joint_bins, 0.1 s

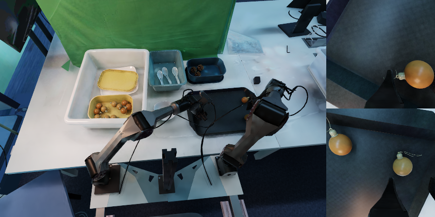R joints -40 96 -63 3 62 37, 234 -490 84, -1 1 -100, -98 -20 1, 51. L joints -62 141 -122 0 48 0, 284 -226 29, 21 -40 -89, -88 -48 1, 51. Camera -179 15 893, 51 -3 -86, -7 -100 -1

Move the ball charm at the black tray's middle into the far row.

128 128 128 128 128 128 131 128 124 129 128 132 128 133
